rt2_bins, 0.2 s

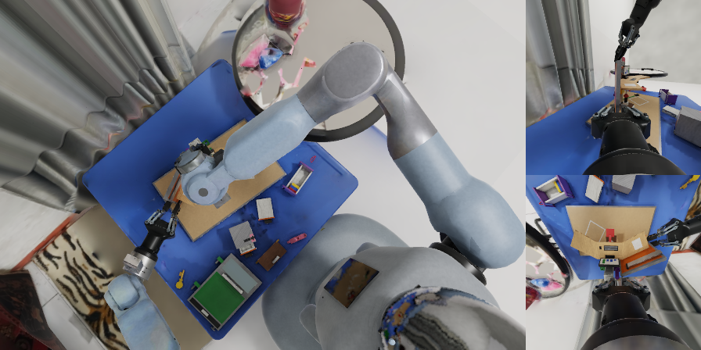R 569 17 222, 49 -9 -87, 18 98 -1, 18. L 529 133 90, 32 -92 -25, -94 -33 1, 18. Camera 267 52 1304, 10 -11 -99, -73 -69 0

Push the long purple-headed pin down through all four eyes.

0 120 130 142 128 128 128 210 123 144 132 128 128 128 211
